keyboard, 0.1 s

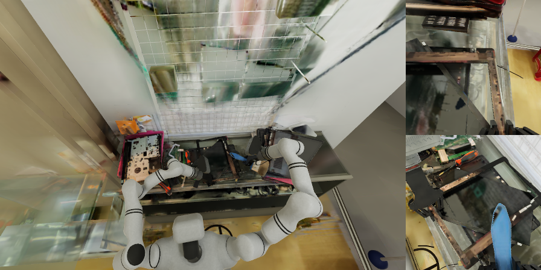R 218 822 475, -34 88 33, 43 -17 89, 28. L 45 989 422, 61 78 10, 16 0 -99, 17. Camera 1022, -2 78 63, 100 3 0

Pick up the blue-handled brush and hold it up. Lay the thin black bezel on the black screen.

R> s1 x28 L> f2 x17
